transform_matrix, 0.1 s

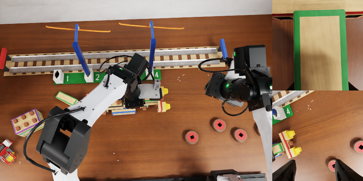R 281 -227 258, 39 11 -92, -34 -91 -25, 48. L 317 -1 78, 2 -27 -96, -100 -4 -1, 31. Camera 29 22 899, 37 -1 -93, -4 -100 0
right matrix: 0.857 -0.338 0.389 0.281 -0.406 -0.908 0.105 -0.227 0.318 -0.248 -0.915 0.258; gripper: 0.048
left matrix: 0.035 -0.999 0.016 0.317 -0.963 -0.038 -0.266 -0.001 0.266 -0.006 -0.964 0.078; gripper: 0.031

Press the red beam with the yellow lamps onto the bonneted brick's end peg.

left matrix: 0.031 -0.999 0.021 0.319 -0.961 -0.036 -0.273 -0.002 0.274 -0.012 -0.962 0.071; gripper: 0.000
